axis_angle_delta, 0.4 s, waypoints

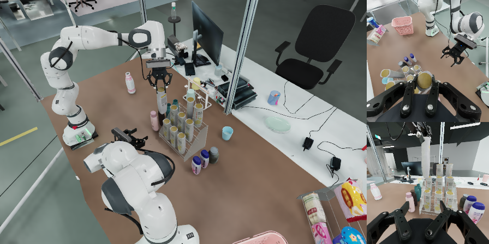R 239 44 287, 95 21 -23, 22 -98 0, 88. L 417 77 491, -27 -43 -86, -85 53 0, 42. Camera -54 -692 1262, 42 51 -76, 78 -63 0

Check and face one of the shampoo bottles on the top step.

right position: 0.0 0.0 0.0
left position: 6.7 0.9 0.0; rotation: -0.01 -0.01 1.00 26.8; gripper: 0.2
